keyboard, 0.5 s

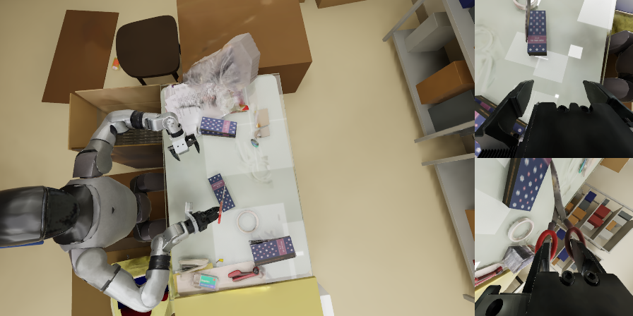R -76 786 -56, 80 46 38, 14 -76 63, 31. L -207 823 172, 22 77 -60, -93 -2 -37, 81. Camera 933, 0 98 19, 100 0 0

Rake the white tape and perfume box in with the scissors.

R> a5 r1 s2 q2 x31
